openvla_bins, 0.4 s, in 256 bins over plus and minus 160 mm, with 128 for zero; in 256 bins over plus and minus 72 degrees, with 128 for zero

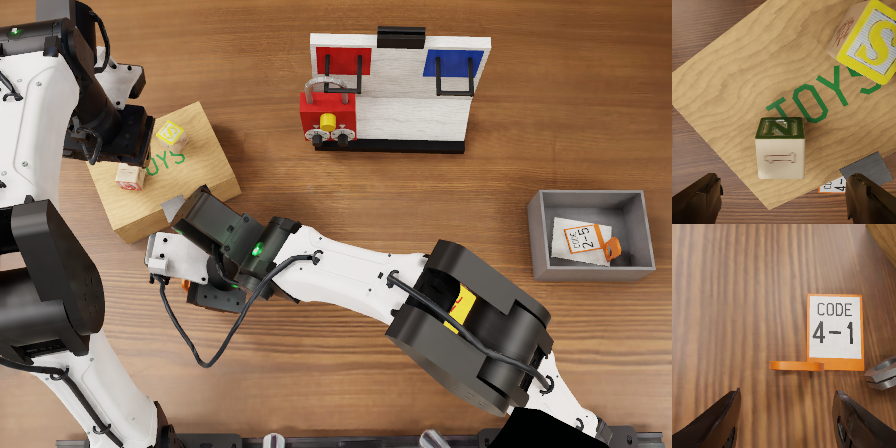R -188 79 887, -55 24 80, 8 -94 34, 44. L -284 -91 856, 0 30 96, 99 11 -3, 57. Camera 910, -1 -33 -94

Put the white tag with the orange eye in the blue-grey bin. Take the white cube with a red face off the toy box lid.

122 129 135 128 128 129 122 126 133 142 128 128 127 162
